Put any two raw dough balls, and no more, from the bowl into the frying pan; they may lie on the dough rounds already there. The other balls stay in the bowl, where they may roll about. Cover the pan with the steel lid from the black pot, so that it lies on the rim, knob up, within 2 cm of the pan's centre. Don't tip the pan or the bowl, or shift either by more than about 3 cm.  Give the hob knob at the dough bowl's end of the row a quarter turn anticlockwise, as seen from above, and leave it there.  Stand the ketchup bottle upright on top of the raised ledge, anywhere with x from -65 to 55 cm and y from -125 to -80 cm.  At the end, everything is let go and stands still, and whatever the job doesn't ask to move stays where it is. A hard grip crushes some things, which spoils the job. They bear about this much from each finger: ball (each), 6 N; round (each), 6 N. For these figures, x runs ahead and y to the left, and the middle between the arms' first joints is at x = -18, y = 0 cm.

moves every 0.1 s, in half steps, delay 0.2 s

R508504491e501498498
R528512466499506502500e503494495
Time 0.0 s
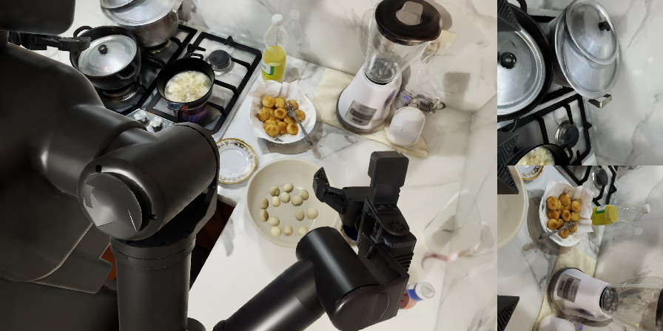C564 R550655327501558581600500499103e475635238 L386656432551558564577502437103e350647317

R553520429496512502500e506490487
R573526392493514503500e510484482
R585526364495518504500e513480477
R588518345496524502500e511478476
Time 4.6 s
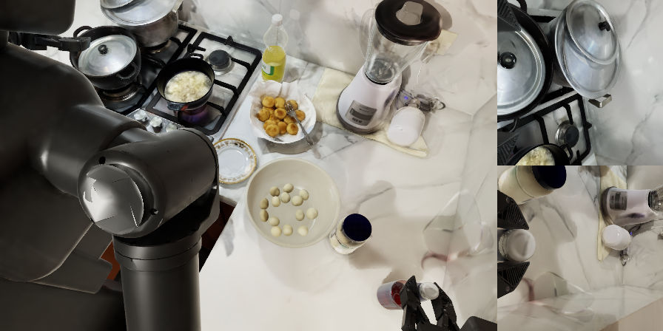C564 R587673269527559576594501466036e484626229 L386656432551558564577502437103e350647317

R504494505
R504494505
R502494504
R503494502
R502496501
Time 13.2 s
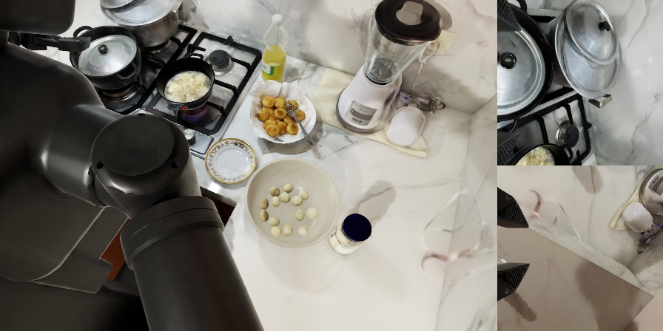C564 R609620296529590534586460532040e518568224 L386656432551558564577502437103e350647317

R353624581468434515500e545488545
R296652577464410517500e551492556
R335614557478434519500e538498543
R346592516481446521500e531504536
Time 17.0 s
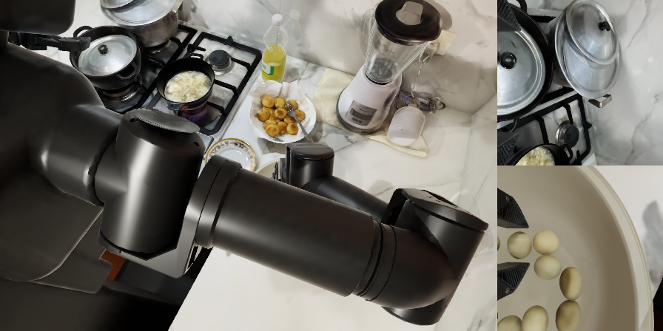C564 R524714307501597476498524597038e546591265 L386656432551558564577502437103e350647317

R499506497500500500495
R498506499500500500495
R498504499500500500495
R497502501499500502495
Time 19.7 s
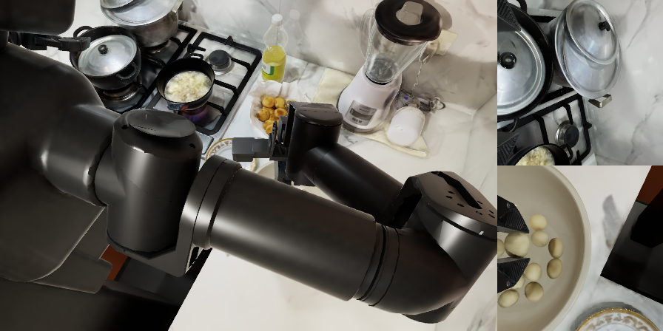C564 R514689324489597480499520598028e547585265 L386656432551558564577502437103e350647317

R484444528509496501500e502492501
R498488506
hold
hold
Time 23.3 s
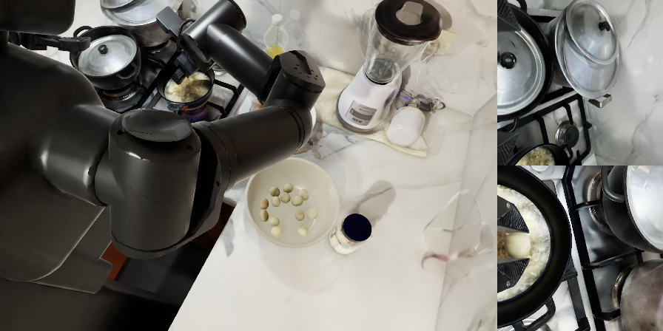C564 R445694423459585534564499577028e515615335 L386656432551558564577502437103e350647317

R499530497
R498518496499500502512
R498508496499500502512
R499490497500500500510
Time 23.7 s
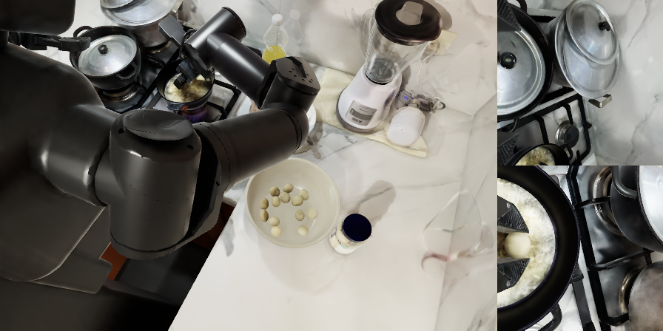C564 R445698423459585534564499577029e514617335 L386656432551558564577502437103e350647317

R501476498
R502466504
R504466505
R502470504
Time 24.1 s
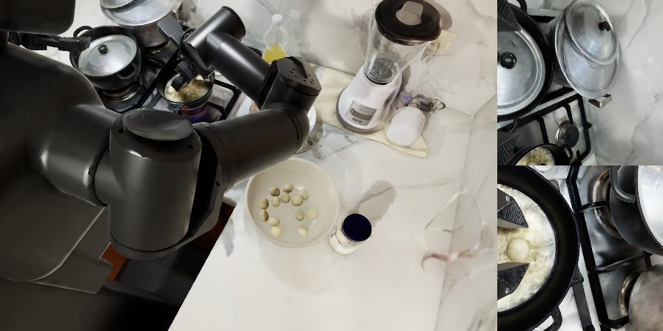C564 R445696422459585533564500577039e514617335 L386656432551558564577502437103e350647317

R502472504
R503474502
R505474503
R505474503
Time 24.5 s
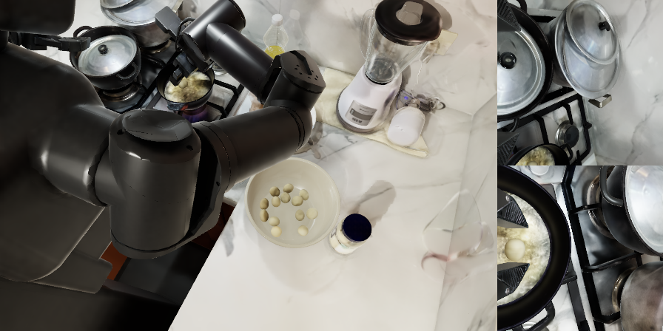C564 R444691422459585533564500577040e516615335 L386656432551558564577502437103e350647317

R502472504
R502472504
R502472504
R505472503
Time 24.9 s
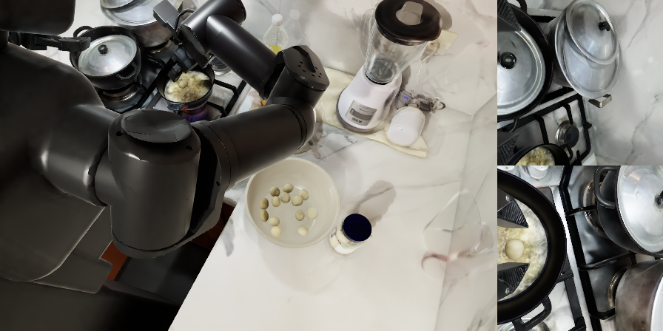C564 R445686422459585533564500577040e517613336 L386656432551558564577502437103e350647317

R503472502
R502482504
R502492504
hold
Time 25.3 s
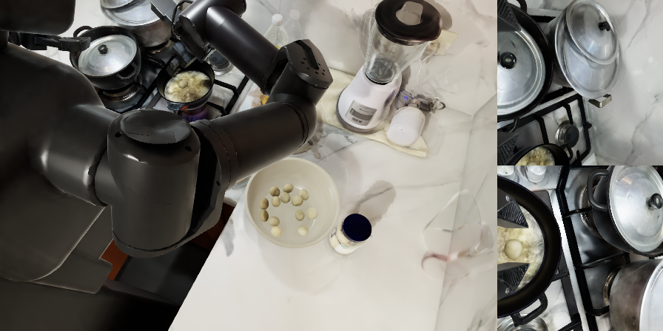C564 R445682422459585534564500577040e517611336 L386656432551558564577502437103e350647317

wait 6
R507502497e504498498
R524504492498502499500e515498488
R550506483e527496477
R572506472497504498500e542494463
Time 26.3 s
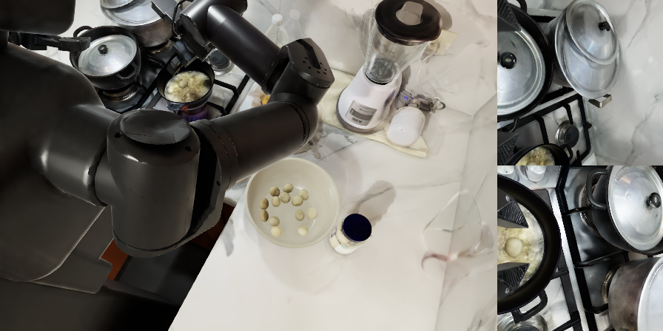C564 R447681422460585534564500577040e520610334 L386656432551558564577502437103e350647317

R596510461496506495500e553492451
R610508449495508494500e560488437
R623506436493510493500e564482423
R630504422493508493500e566474410
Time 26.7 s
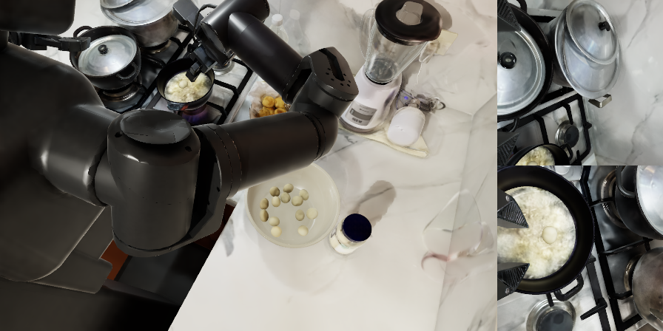C564 R466682415464587533567499574040e529608325 L386656432551558564577502437103e350647317

R636500406492508490500e565468397
R639496391491510489500e559460388
R631490379491510489500e552452381
R626486368489510488500e541444376
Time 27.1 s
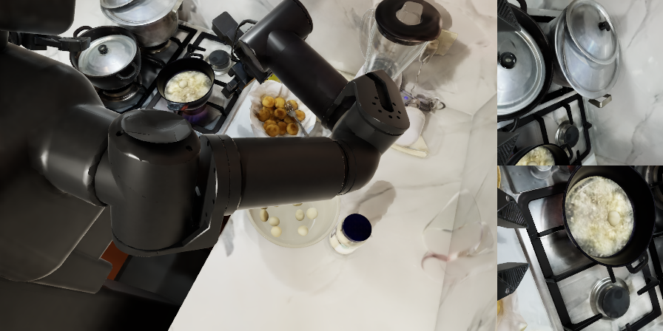C564 R493682396472591530571499570040e542601305 L386656432551558564577502437103e350647317

R614480360486510488500e528438374
R603474355486510488500e515432375
R588470352486510485500e502426376
R572468351485508487500e488424383
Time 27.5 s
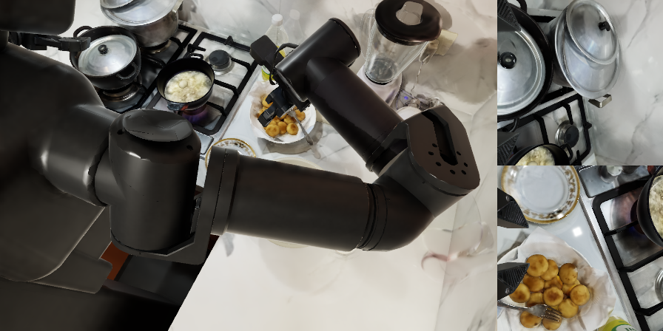C564 R515679372481595524576499565040e548591283 L386656432551558564577502437103e350647317

R557464352483508489500e476426389
R546462362485508487500e466428397
R532464372485508490500e461428411
R520468378484506492500e457432425
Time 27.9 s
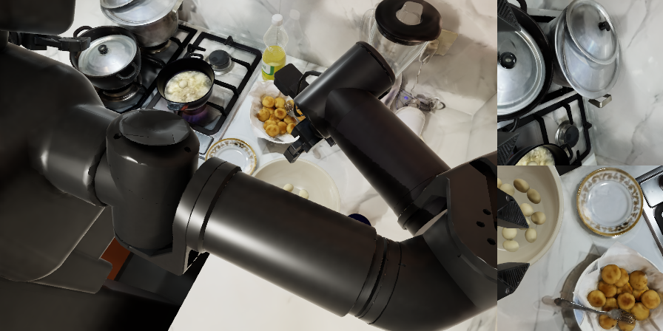C564 R529672342491598515579499561040e545576260 L386656432551558564577502437103e350647317

R511470391486506493500e456442436
R505474411487506494500e459452450
R501480431489504495500e466462465
R499486448492502497500e474472475
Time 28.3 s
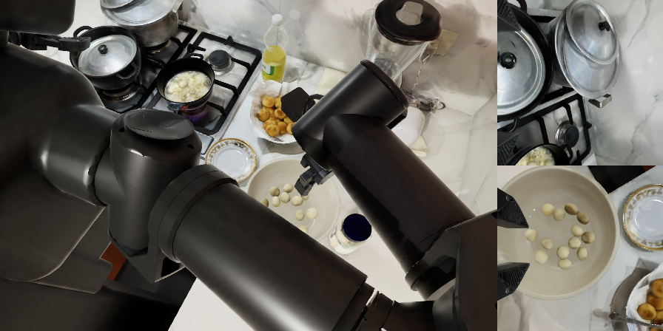C564 R533665318497600505582499557040e537563245 L386656432551558564577502437103e350647317

R497492469495502497500e484482484
R497498486e493494496
hold
hold
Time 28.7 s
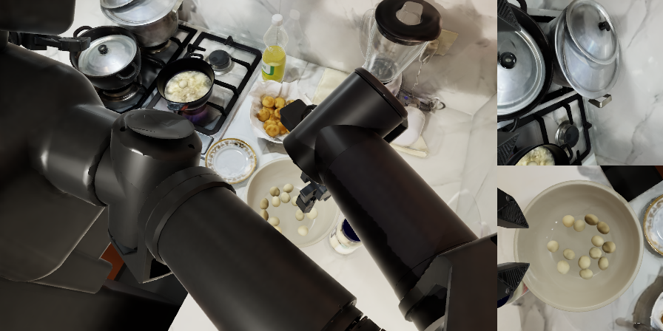C564 R533663309500600500583500555040e532558240 L386656432551558564577502437103e350647317

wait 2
R503518507501500503500e507506507
R508566520502500504500e529528529
R514628526504502505500e549558553
R502676508e554580566
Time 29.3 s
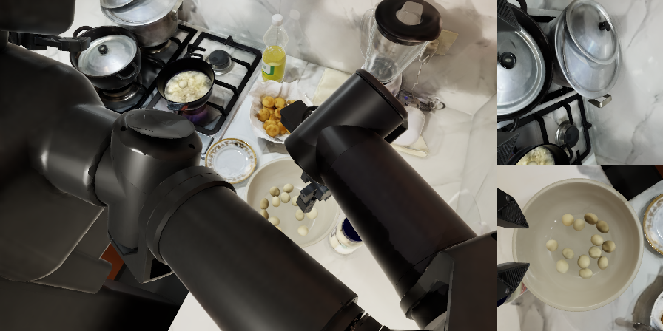C564 R534666311500600501583499555040e534560242 L386656432551558564577502437103e350647317

R489694478493502503500e547590570
R477674455490500500500e532584560
R478616458493498500500e516558537
R487550477e504524515
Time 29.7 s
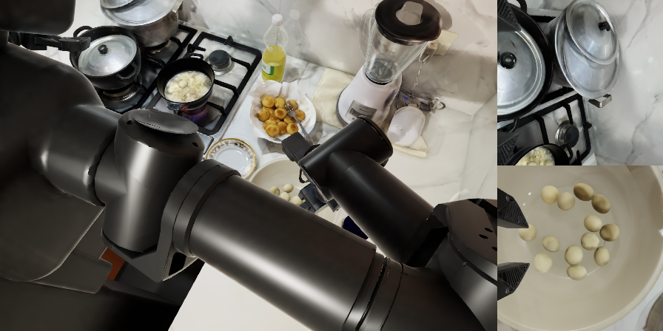C564 R535703312500600502584499554040e543575254 L386656432551558564577502437103e350647317

R495512494
hold
hold
hold
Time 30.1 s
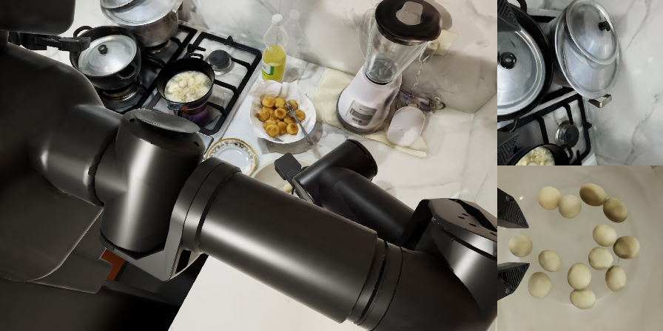C564 R534709308500600500584500555040e545580257 L386656432551558564577502437103e350647317

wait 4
R500512500
R499520502
R499516497
R499516497
R501518498
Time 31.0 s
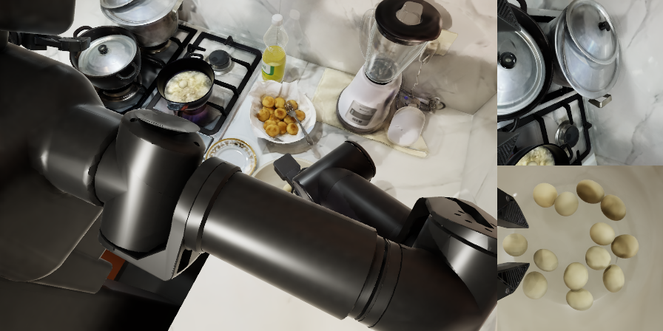C564 R533712309500600500584500555040e545582258 L386656432551558564577502437103e350647317

R499514497
R501510496500500500495
R502510497500500500495
R502510497498500499495
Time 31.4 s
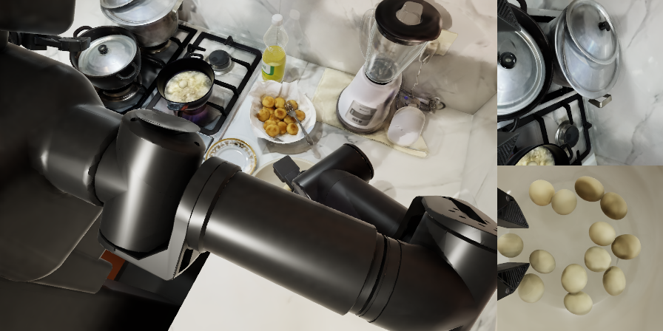C564 R533714309500600501584500555039e545584260 L386656432551558564577502437103e350647317

R501508498498500499495
R499506497499500502495
R501506496499500502495
R501504496500500500495
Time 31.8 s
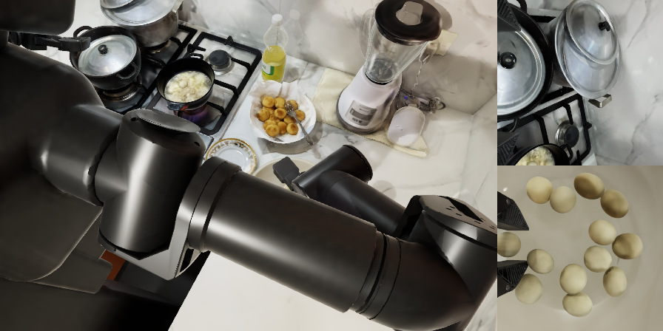C564 R533716309500600500584500555033e545584260 L386656432551558564577502437103e350647317

R499502497500500500495
R499500497498500499495
R499498497498500499495
hold
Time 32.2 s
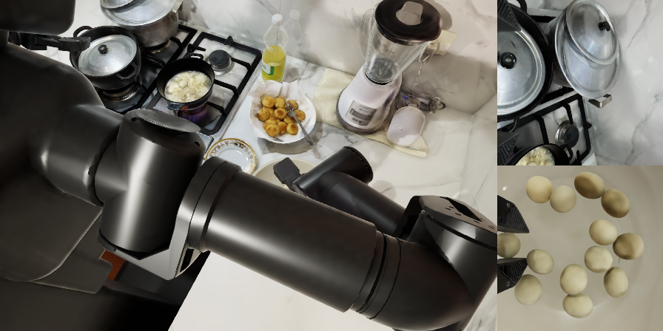C564 R533716309500600500584500555027e545585260 L386656432551558564577502437103e350647317

hold
hold
hold
R503486499
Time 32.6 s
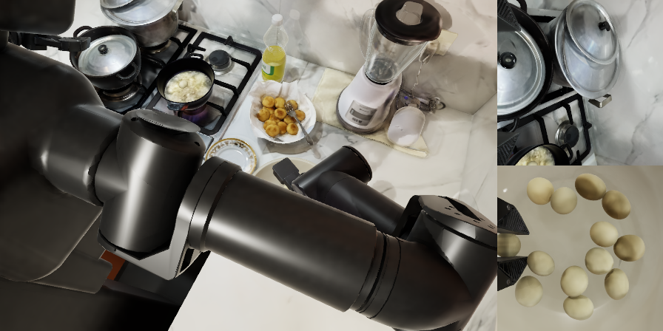C564 R533716309500600500584500555025e545584260 L386656432551558564577502437103e350647317

R503474499
R502470501
R499472502
R499484502
R501494503
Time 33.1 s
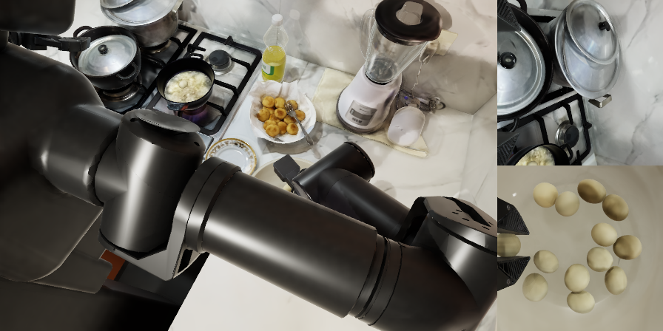C564 R533711309500600500584500555025e545582259 L386656432551558564577502437103e350647317

hold
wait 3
R495492511502500501500e500498500
R484470542507504504500e501496503
R467442577513506506500e503494507
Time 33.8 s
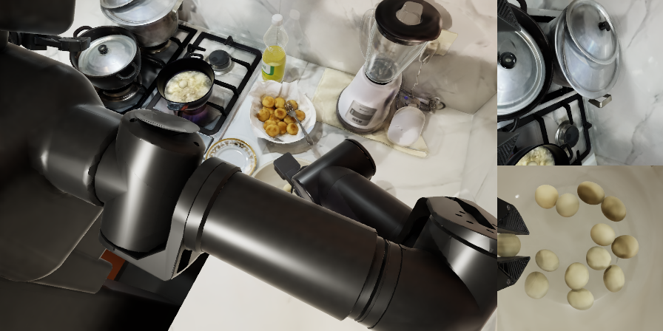C564 R533710309500600500584500555025e545581258 L386656432551558564577502437103e350647317

R458414602515504506500e505494511
R445398603517500507500e505492513
R440392595517496507500e504490512
R444400568514494505500e503490509
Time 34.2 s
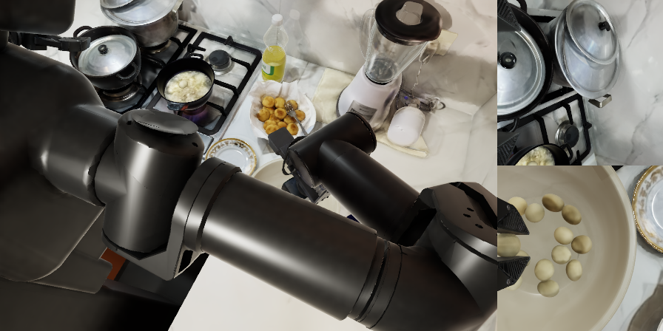C564 R525697323495600506586502551025e545580259 L386656432551558564577502437103e350647317

R457418548511492502500e503492507
R474450528507492500500e502494504
R490478515506496499500e500498500
R498496503
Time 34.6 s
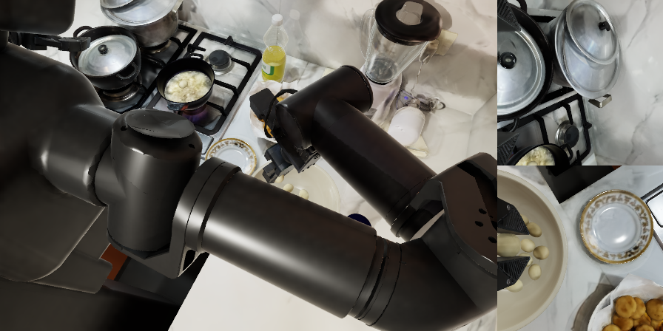C564 R514678335490599514584501555025e546578261 L386656432551558564577502437103e350647317

hold
hold
hold
hold
